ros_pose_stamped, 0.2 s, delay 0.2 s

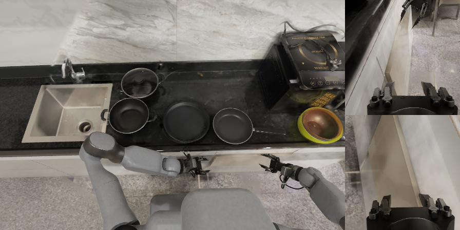R 366 -477 258, 51 38 -77, 86 -21 46, 56. L 326 -146 316, 15 -74 -66, -99 -12 -9, 54. Camera 74 54 1447, 46 0 -89, -2 -100 -1
right_pose: {position: {x: 0.3664, y: -0.4770, z: 0.2585}, orientation: {x: 0.701, y: 0.629, z: 0.335, w: 0.030}}
right_gripper: {position: 0.0557}
left_pose: {position: {x: 0.3261, y: -0.1465, z: 0.3157}, orientation: {x: 0.669, y: -0.617, z: 0.337, w: 0.241}}
left_gripper: {position: 0.0543}

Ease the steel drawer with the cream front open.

right_pose: {position: {x: 0.3261, y: -0.4773, z: 0.2457}, orientation: {x: 0.707, y: 0.632, z: 0.317, w: 0.018}}
right_gripper: {position: 0.0535}
left_pose: {position: {x: 0.3294, y: -0.1723, z: 0.3091}, orientation: {x: 0.667, y: -0.616, z: 0.340, w: 0.245}}
left_gripper: {position: 0.0539}
